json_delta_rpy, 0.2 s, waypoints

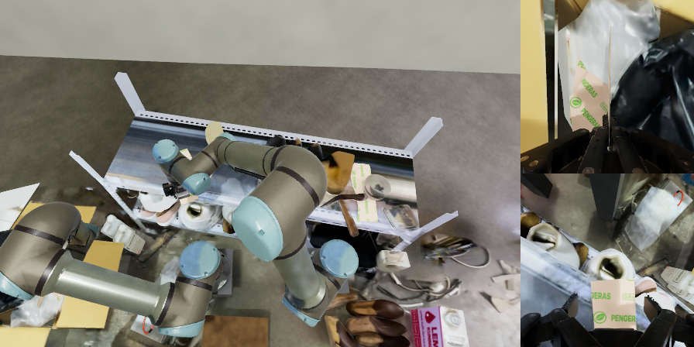R 292 313 584, 0 0 -100, -33 94 0, 88. L 29 941 319, 0 42 -91, 1 91 42, 3. Camera -174 44 1605, 48 -2 -88, -1 -100 2

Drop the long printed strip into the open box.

{"right": {"position": {"x": 0.1, "y": -0.2, "z": 0.0}}, "left": {"position": {"x": -1.5, "y": 3.0, "z": -13.9}, "rotation": {"roll": 0.0, "pitch": 0.1, "yaw": -0.1}, "grip": 0.00}}
